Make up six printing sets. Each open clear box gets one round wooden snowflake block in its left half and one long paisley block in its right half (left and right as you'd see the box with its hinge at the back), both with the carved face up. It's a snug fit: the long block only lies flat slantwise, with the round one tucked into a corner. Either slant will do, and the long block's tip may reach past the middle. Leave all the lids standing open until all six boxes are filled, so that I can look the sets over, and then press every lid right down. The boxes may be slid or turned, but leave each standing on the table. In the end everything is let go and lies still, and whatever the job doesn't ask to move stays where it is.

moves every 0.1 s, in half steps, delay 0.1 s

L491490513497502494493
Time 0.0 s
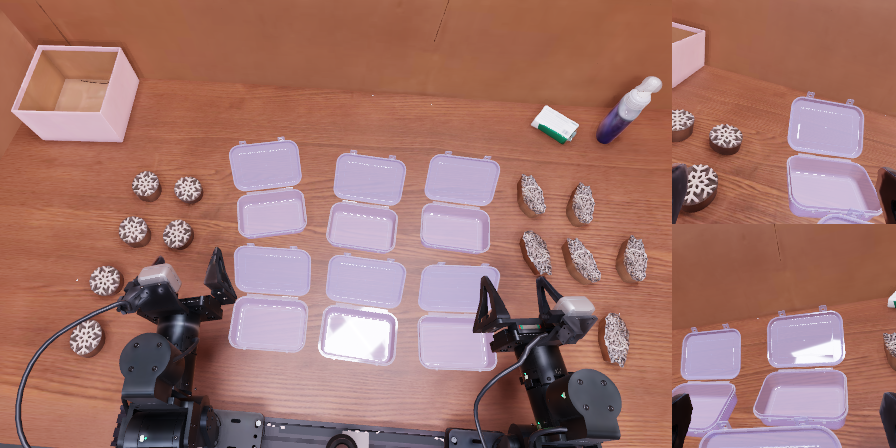C565 R567652296493512599598522504091 L444654305498511599598479505091

L483482526497504490493
L474488539490506485500
L479484547488512483500
L480484553486516485500
L482486554485518488500
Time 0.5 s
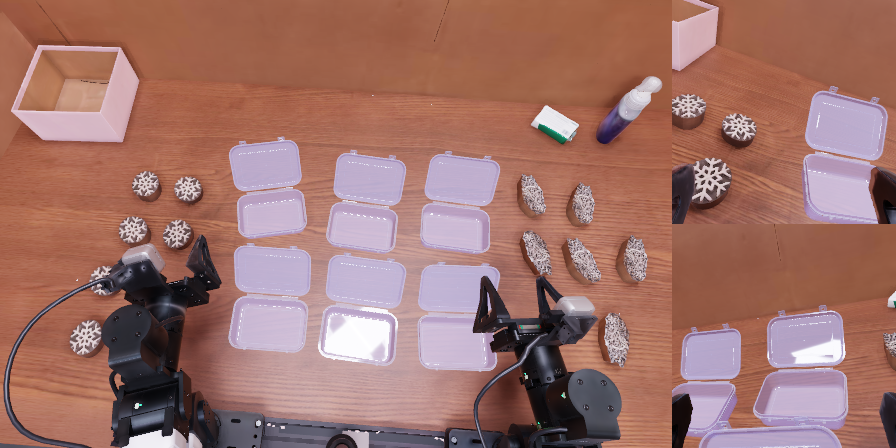C565 R567652296493512599598522504091 L437657312496522597595472510085

L480488553483518488500
L478486553483518490500
L474482555485516494500
L474482557484516498500
L470484558482516500500
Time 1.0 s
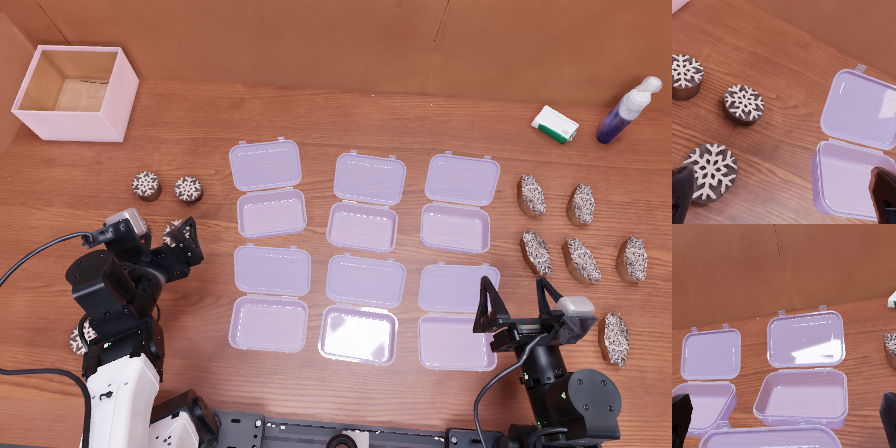C565 R567652296493512599598522504091 L430663322506543590592462512085

L464482558482516502500
L462482559485516506500
L461482561485516508500
L456486559481516512500
L448488560480514516500
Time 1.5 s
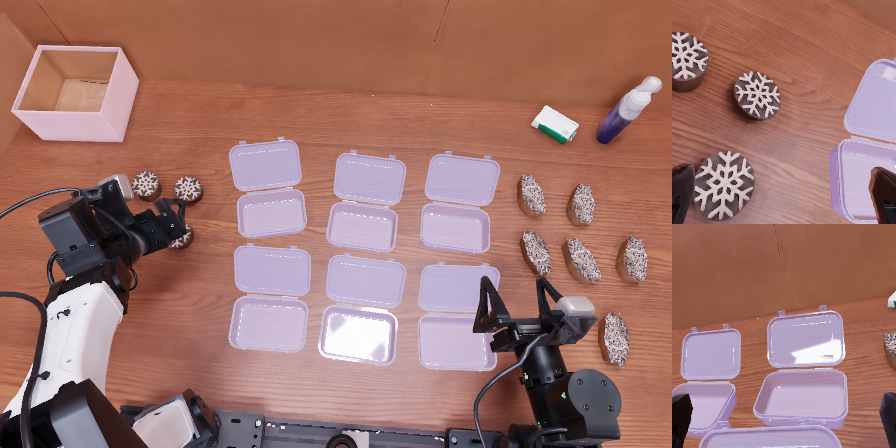C565 R567652296493512599598522504091 L424666332514562578591461515085

L453488562480518518500
L457490563480520520500
L455492563481520524500
L453494564481520526500
L451498562479522527500
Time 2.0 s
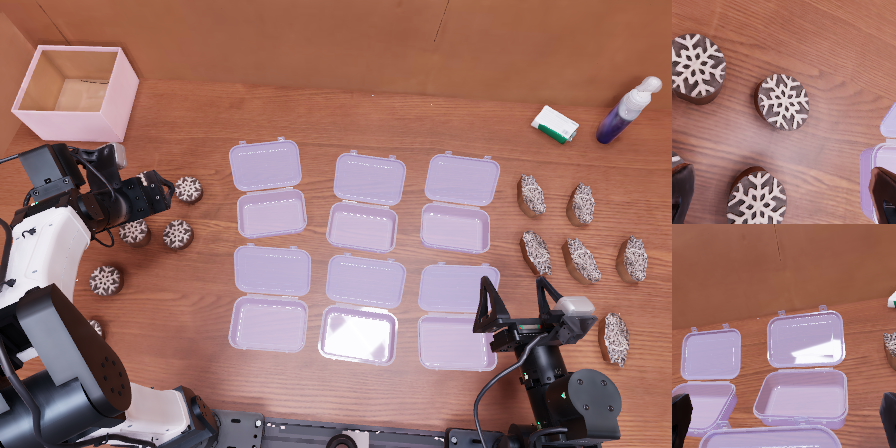C565 R567652296493512599598522504091 L416669342518578560594467514085

L453500564479524529500
L455502563479524531500
L457502563480526533500
L457504561480526533500
L454508559482526532500
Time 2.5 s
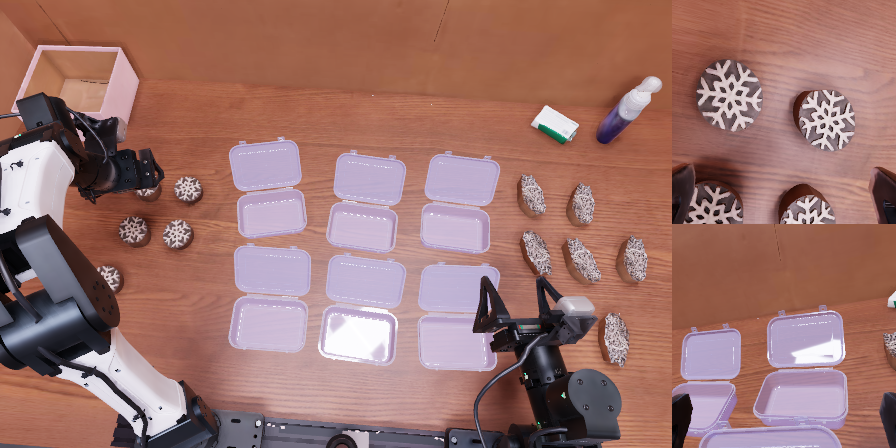C565 R567652296493512599598522504091 L408672352515590540598481507085

L456516553483526532500
L461518549485524532500
L472514537489520525500
L479512531494516521500
L483512526498514516500
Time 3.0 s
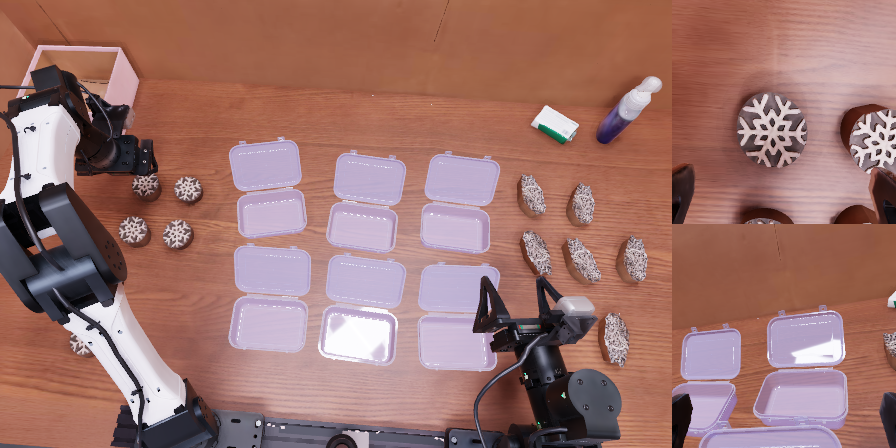C565 R567652296493512599598522504091 L402677360506596526600495497085

L485512524500512514500
L489510523501510512500
L494504521501508510500
L498500516503506506500
L499502512502504504500
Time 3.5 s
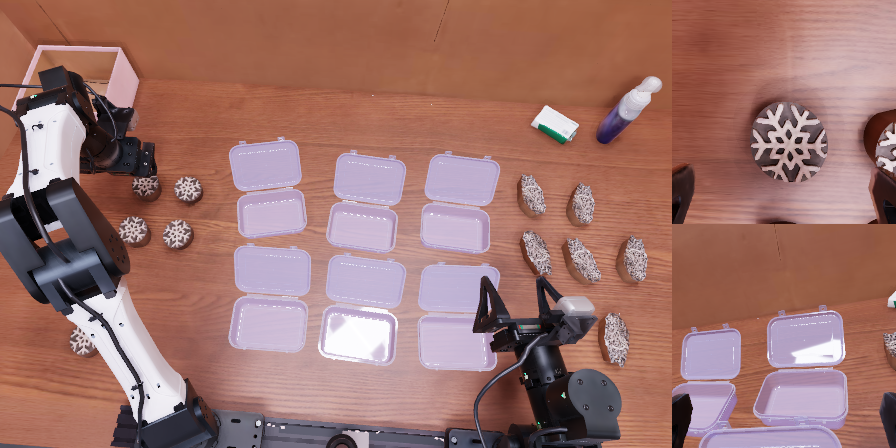C565 R567652296493512599598522504091 L400681362502597524600499493085

L501506508500502502500
L502508504
L502508504
L502508502
L504510502
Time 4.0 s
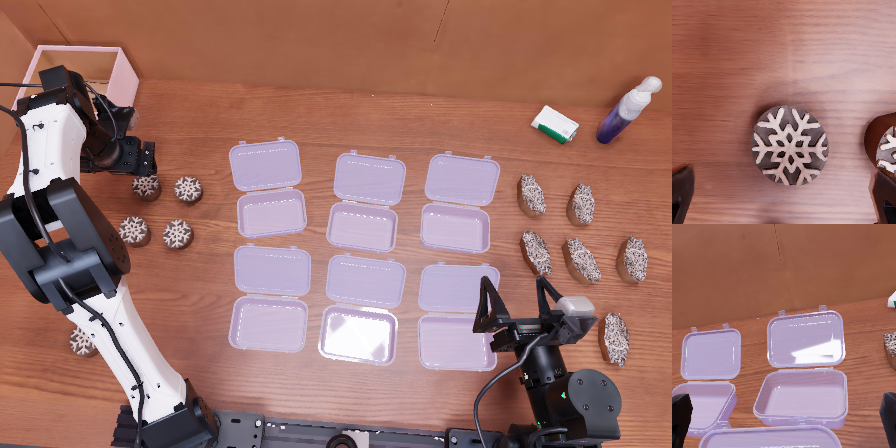C565 R567652296493512599598522504091 L400681362502597524600500493085

L504510502
L504508502
L504508500
L504508502
L504508502
L504508502
L504508502
L504508502
L504508502
L504508502
L504508500
L502508498
L500506498
L500504500
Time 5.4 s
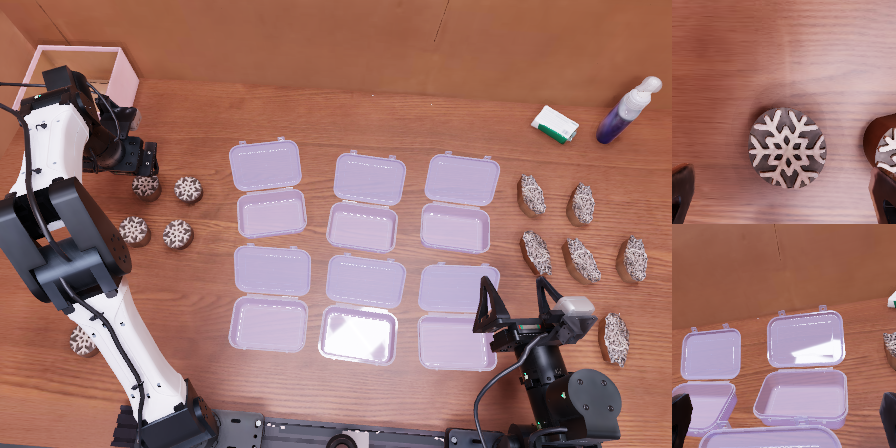C565 R567652296493512599598522504091 L401681362501597524600500493085

L500504500
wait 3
L502522496494502499500
L503540492490504497500
L503536492490504497500
L501530494494504499500
L500522500496502498500
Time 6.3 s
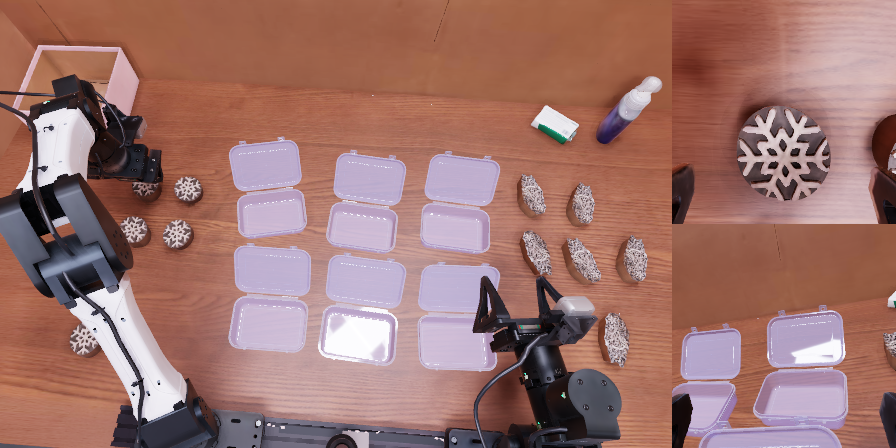C565 R567652296493512599598522504091 L401687361503598519600498492085

L500522500
L498524502
L498516502498502500500
L500514500
L500516500498502498500
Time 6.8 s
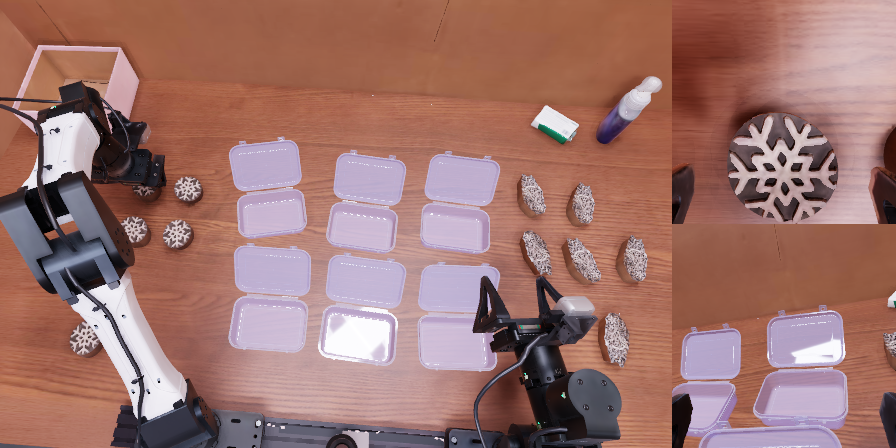C565 R567652296493512599598522504091 L401692361504598517600498492085

L500516500
L500516500498500498500
L500510500
L500506500
hold
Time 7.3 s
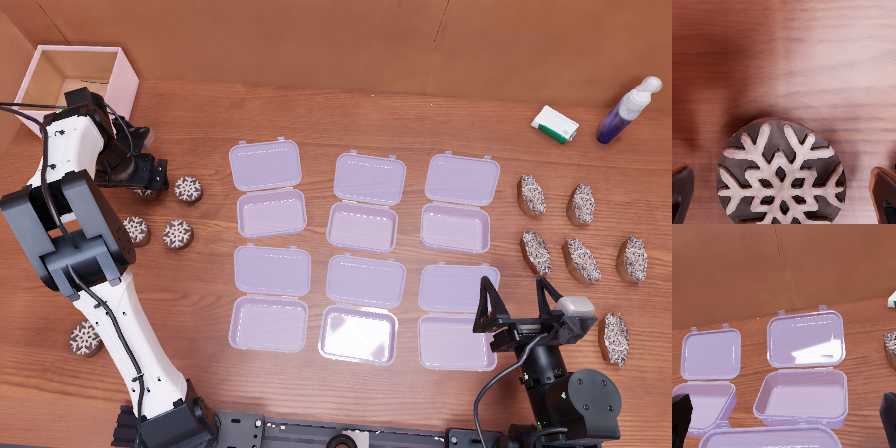C565 R567652296493512599598522504091 L401696361505599515600497492085

L498494502
L498492502
L498492502
L498494502
L498494502
L498494502
L498494502
L498494502
L498494502
L498494502
L498494502
L498492504
L496494504
L496492504
L496492504
L496494504
L497492506
L497492506
L496494504
L497492506
L497492506
L497492506
L497492506
R515492512498502504481 L497494506502500502460
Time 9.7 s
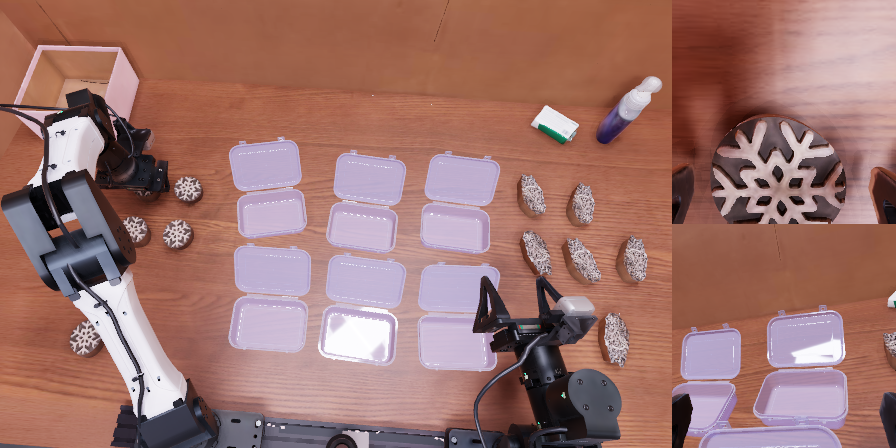C565 R567652296493512599598522504091 L401696360505599514600496492085

R529484525497504506481 L496494504502500502460
R541504542485504512490 L498496504502500502460
R542516552477502515500 L498496504502500500460
R544512555477500515500 L498496502502500500460
R547504559479500512500 L498496504502500500460
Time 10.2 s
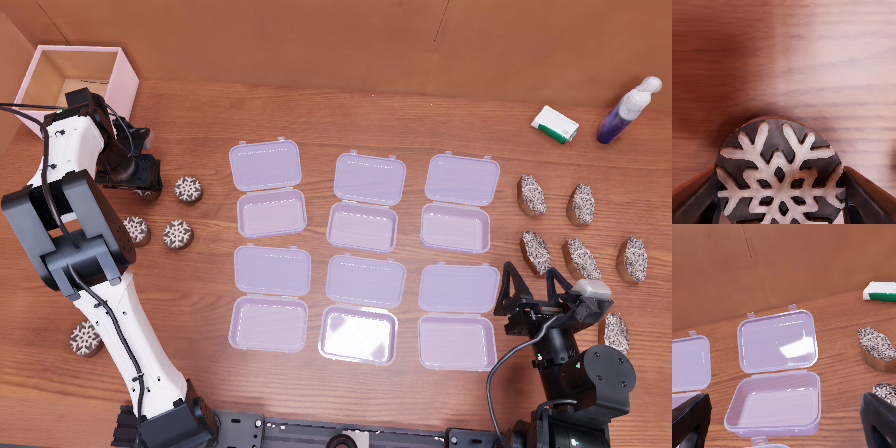C565 R576655302500519598596526495072 L401696361505599515600497492055

R545498559481500510500 L498466504506500503490
R545496557483500508500 L496436504511500505490
R533488547491498505500 L496428504511500505490
R538492548488500503500 L501400510515502506490
R544496553484500504500 L502376520521506510490
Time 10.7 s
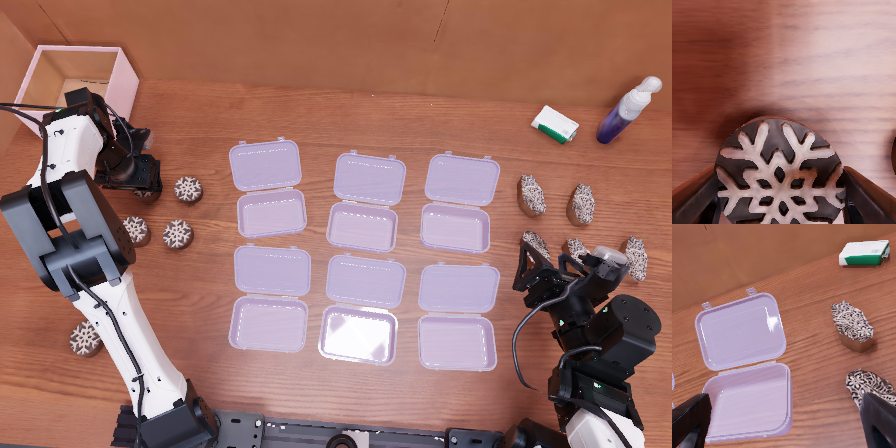C565 R586660311502535594593533486072 L402694359505599513600496492055

R537494546488500501500 L501382524523506509490
R546498547486502500500 L523396511519518506490
R556502550482506498500 L547418491510530503490
R550492547487504495500 L545438487508526501490
R552498547485504494500 L555446486510534501490
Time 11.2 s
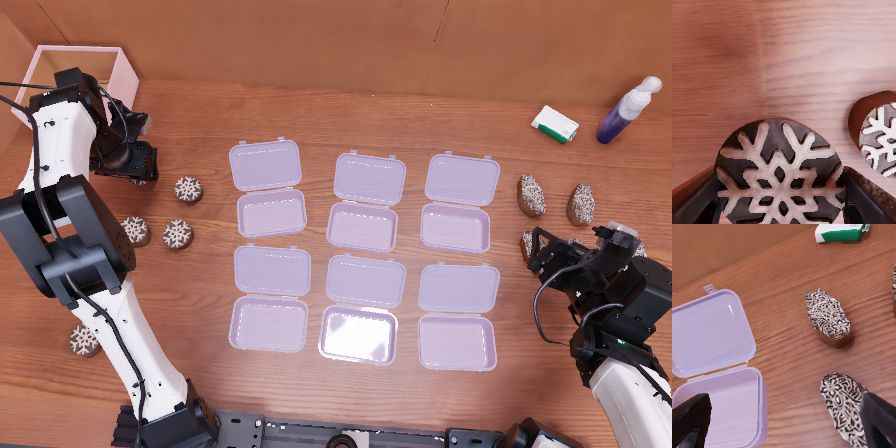C565 R594664318503549587591534478072 L405682360504598517599499484055

R558500554481504494500 L561452485512540501490
R571506562477506493500 L571454484512548501490
R576508566475506491500 L579452483514554500490
R576508564475504489500 L580454481512556501490
R578510566474504487500 L580458477512556501490
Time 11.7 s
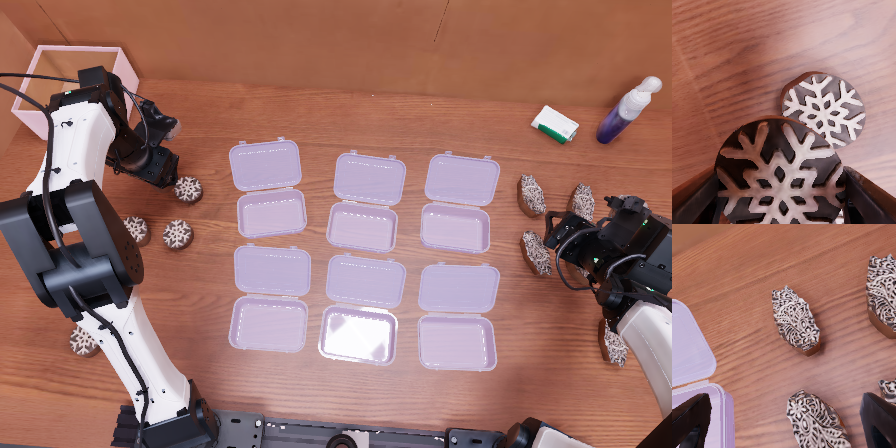C565 R604668327504564577590531470072 L417679357507598517591500459055

R580510565474504485500 L580464477512554499490
R580514563472502483500 L580468475512554499490
R574516566472500483500 L580468475512554499490
R568518567472498481500 L582468475512554499490
R566522565473496479500 L582468475512554499490
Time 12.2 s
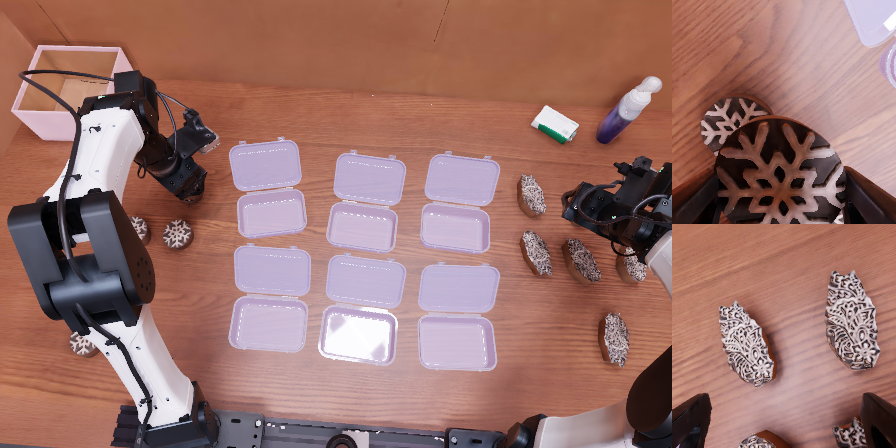C565 R616672338508579561591520463072 L432677352512598515572502431055

R569526561475496479500 L582468475512554499490
R563534555476496481500 L579470473512554497490
R558540552476496481500 L577472473512552497490
R547542545484496482500 L575476473512552497490
R539544542490496483500 L575478473512550497490
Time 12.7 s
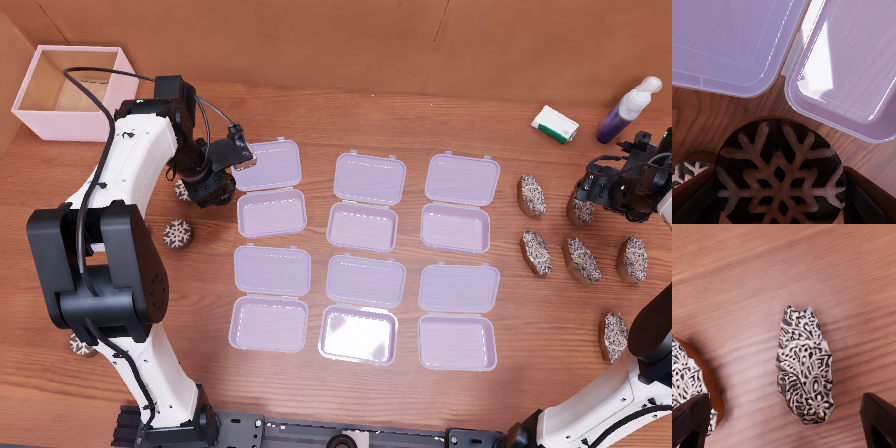C565 R628678347514587547592506462072 L448676348516598512546504411055

R519540524491498491500 L572484474511548495490
R508534515493500495500 L564486475509542495490
R501524512 L548486478509532495490
R499520512 L534494482507524493490
R499522510 L524498485505516493490
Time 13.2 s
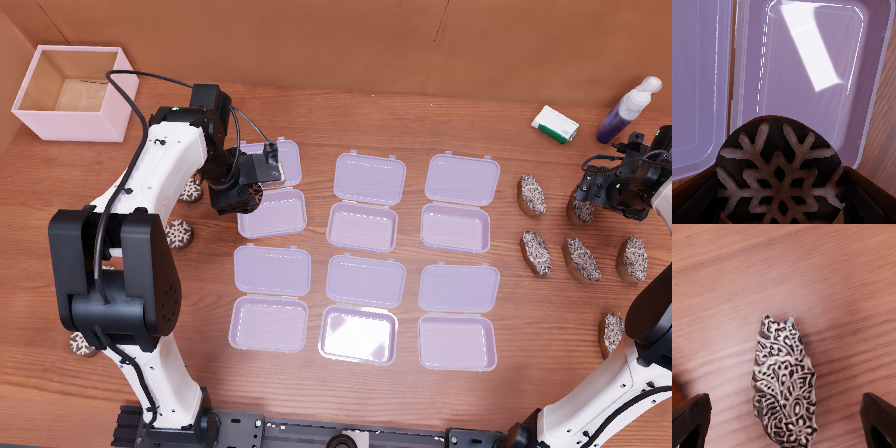C565 R631683348518589543592501461072 L459677344518598509521505402055

R499522508 L519502488503512494490
R497522508 L519502488503510494490
R497522508 L517506488501508494490
R497522508 L517508486499508494490
R497522508 L517510486499508494490
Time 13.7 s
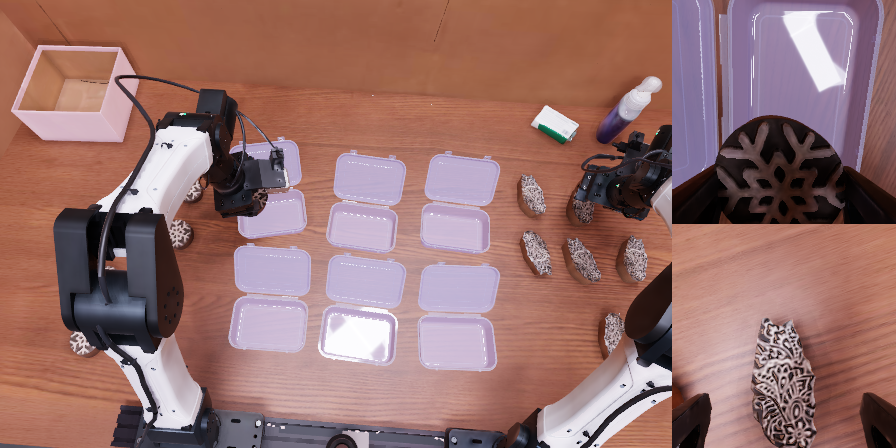C565 R631682348518588543592500461072 L461679343519598509516506401055

R497522508 L511510487500504496490
R497524508 L505508487498500498490
R499520508 L505506487
R501514506 L505504489
R503506506 L505504489
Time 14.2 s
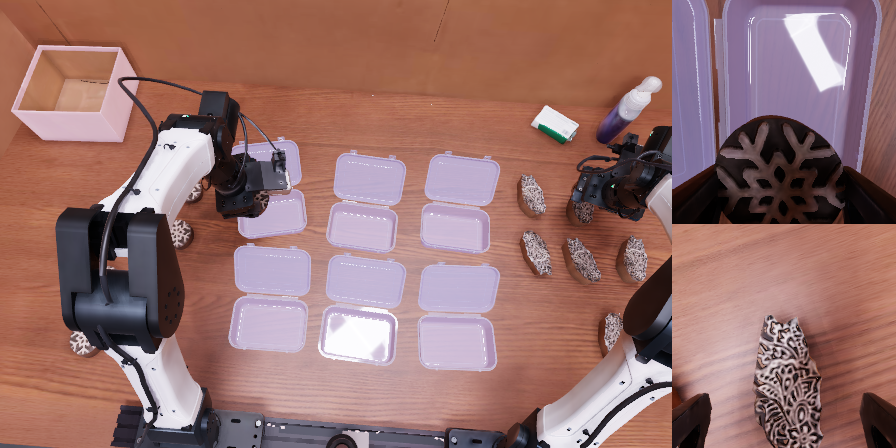C565 R630685349518589542592500462072 L462680343519598509514507401055

R503504506 L503504490
R503504506 L503504490
R503504506 L503504490
R503504506 L503504490
R503504506 L503504490
R503504506 L503502490
R503500506 L503498494
R503496506 L504496498
R503494508 L504494500
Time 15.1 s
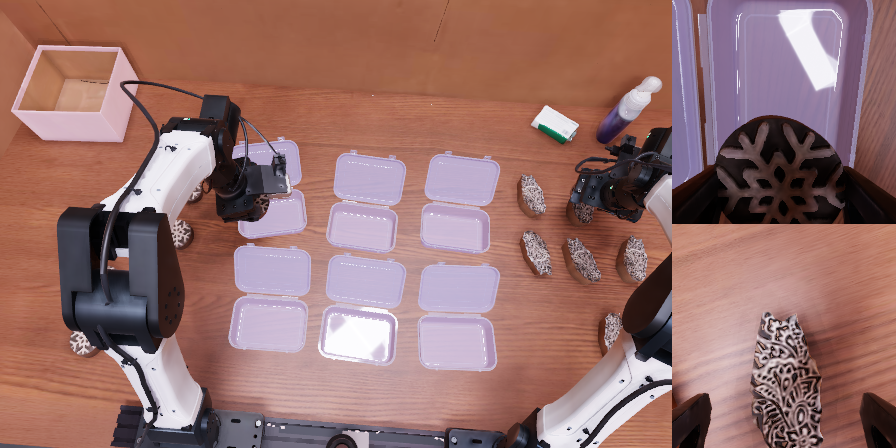C565 R630686348518589541592499462072 L461681342519598508514505401055

R503494506 L504492500
R503494506 L504492502
R503494506 L504492502
R501494506 L504492502
R501494506 L504492502
R503494506 L504492502
R503494506 L504492502
R503494506 L504492502
R503494506 L504492500
R503494506 L502492500
R502494504 L502492500
R502496502 L500492500
L500492500
L500494500
R500508502498498500500 L504506500500504498490
R500520504 L506518499498506496490
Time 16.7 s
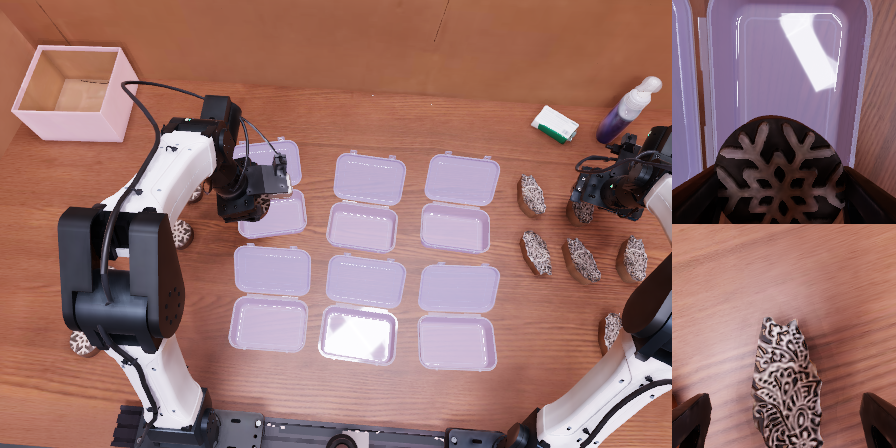C565 R630686349518589542592499462072 L462681342519598508514505401055

R500534502496498500500 L506534497494506497490
R498540498494496503500 L506550495490506497490
R498530496494496503500 L503552494488506499490
R498524496 L501556490486506502490
R500518500498498500500 L499550492488506501490
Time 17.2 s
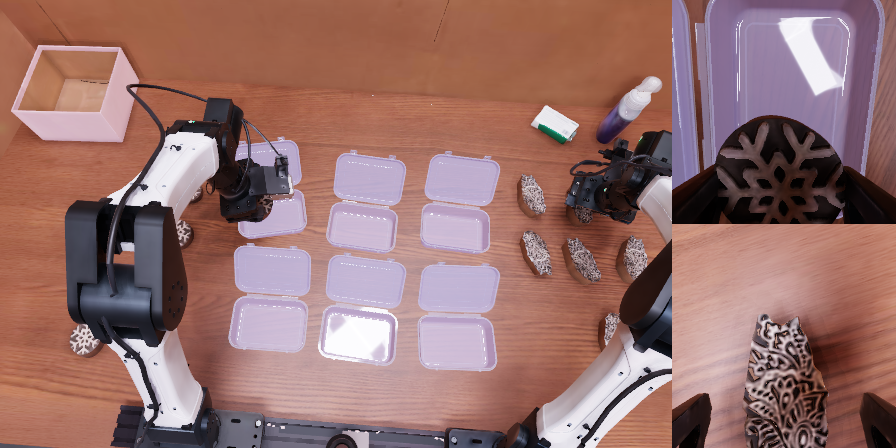C565 R631691349517590540593499462072 L463685343521598507514504401055

R500520498 L499550494490506501490
R498522496496498502500 L499546494490506501490
R497520494 L493540491490506503490
R497518494496500502500 L489536489491504507490
R497516494 L485534490491504509490
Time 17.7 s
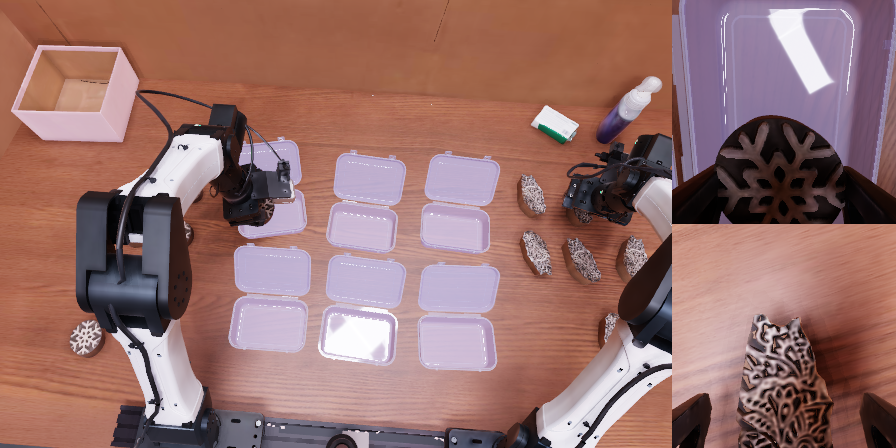C565 R631694350516591539593499463072 L463689343520598504513501401055

R498516496496500502500 L481536488489502511490
R497514494 L481536488489502513490
R497512494 L483532490491502511490
R498506496 L485526490493502509490
R498504496 L489524489493502507490
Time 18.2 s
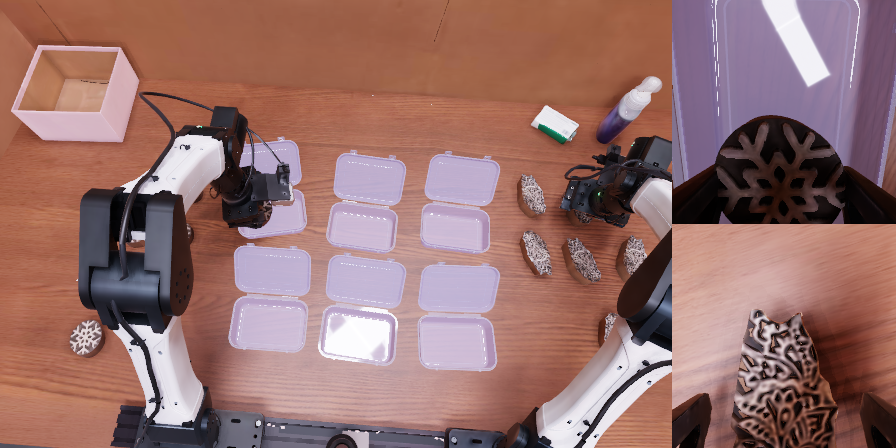C565 R631696349516591538593499463072 L462691342517599502513500401055

R498504496 L491524489492504505490
R498504496 L491524491492504505490
R498504496 L491524491492504505490
R498504496 L491524491492502505490
R498504496 L491524491492504505490
R498504496 L491524491492504505490
R498504496 L491524491492504505490
R498502496 L491524491492504505490
R498504496 L491524491492502505490
R498504496 L491520493494502505490
R498504496 L494510497
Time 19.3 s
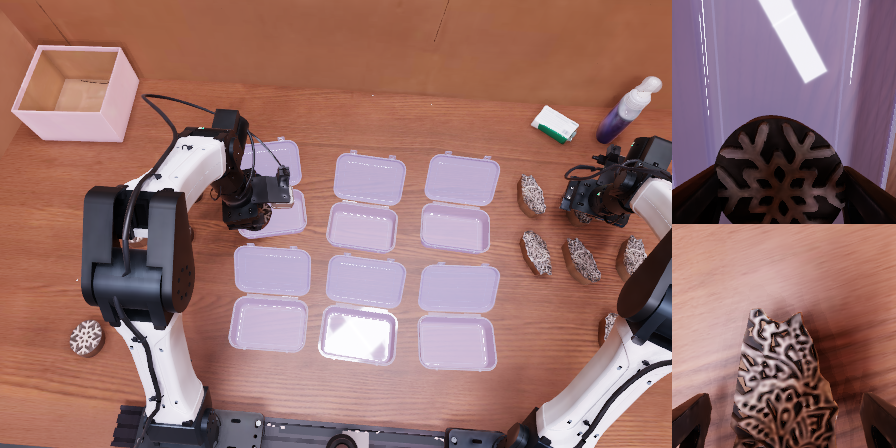C565 R631697349516591538593499463072 L461693342516599500512498401055

R498504496 L496506496
R498502498 L496506496
R498504496 L496506496
L496506496
L498506496
L498504496
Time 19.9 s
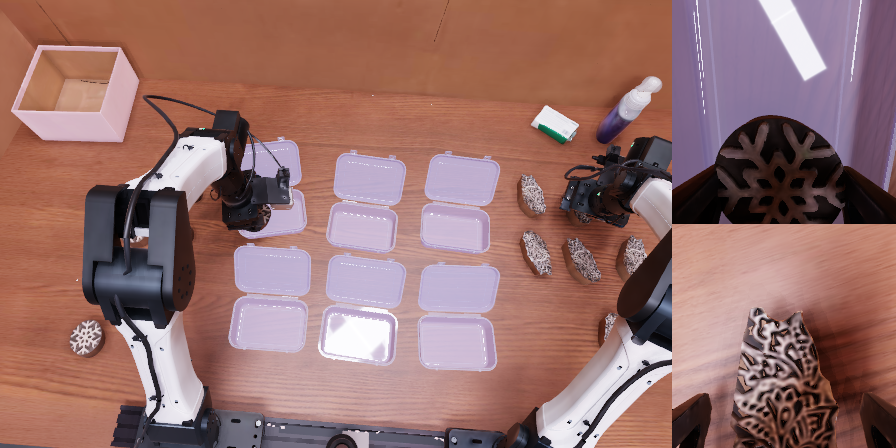C565 R631697349516591538593499463072 L461694342515599500512498401055

L498502496
L498502496
hold
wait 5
R500502498498500502460 L500500500500500500514
R500502498498500502460 L500500500500500500506
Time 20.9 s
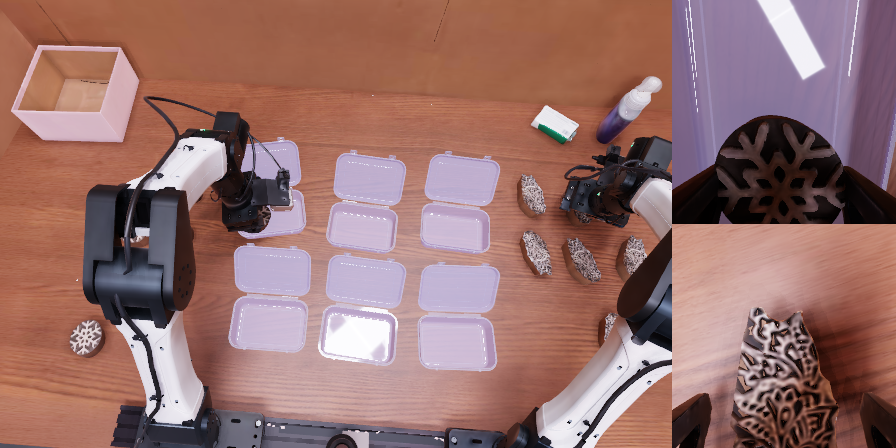C565 R631697349516591538593499463062 L460694341514599499512498401055

R500502500500500500460
R502500502500502500460
R502500500500502500460
R502500500500500500460
hold
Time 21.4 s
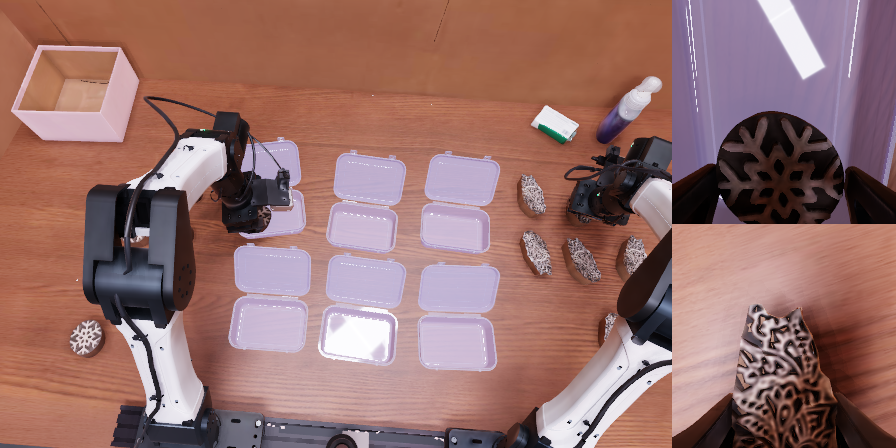C565 R630697349516592537593499463043 L460694341514599499512498401061

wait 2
L500476502504498500500
L500452504508498499500
R502466502506502497490 L501434508514496498500
R502430504509502495490 L501418512518496498500
R499398506513500492490 L492408517520498498526
R495368513517498490490 L482408518518498498526
R473372509519492492490 L466418522518498500512
